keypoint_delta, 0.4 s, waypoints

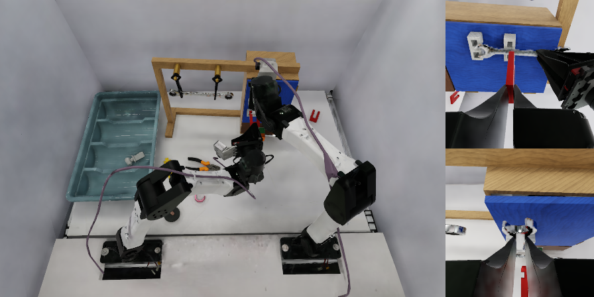R 127 643 621, -1 35 94, 100 0 1, 12. L 114 704 529, -15 -1 99, -6 -100 -2, 8. Camera 942, 1 85 53, 100 -1 0

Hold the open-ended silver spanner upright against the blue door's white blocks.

R501502499511500500488500500 L502502507504510502502495501
